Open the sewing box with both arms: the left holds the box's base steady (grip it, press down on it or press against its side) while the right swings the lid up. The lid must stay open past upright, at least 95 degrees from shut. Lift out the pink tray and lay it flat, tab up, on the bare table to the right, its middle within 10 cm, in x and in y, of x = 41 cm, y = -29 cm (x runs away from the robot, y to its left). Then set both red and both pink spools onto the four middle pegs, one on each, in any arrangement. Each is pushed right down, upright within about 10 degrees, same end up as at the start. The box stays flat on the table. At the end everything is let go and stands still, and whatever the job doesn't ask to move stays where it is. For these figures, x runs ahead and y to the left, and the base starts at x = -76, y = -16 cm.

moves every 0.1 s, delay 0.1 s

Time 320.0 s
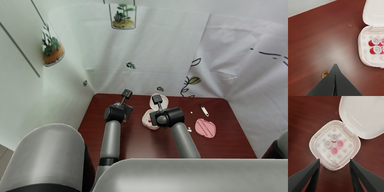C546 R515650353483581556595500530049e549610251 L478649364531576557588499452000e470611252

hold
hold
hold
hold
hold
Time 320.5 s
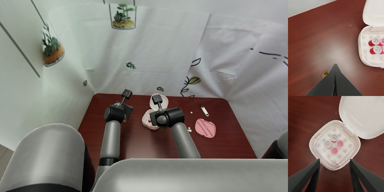C546 R515650353483581556595500530049e549610251 L478649364531576557588499452000e470611252

done
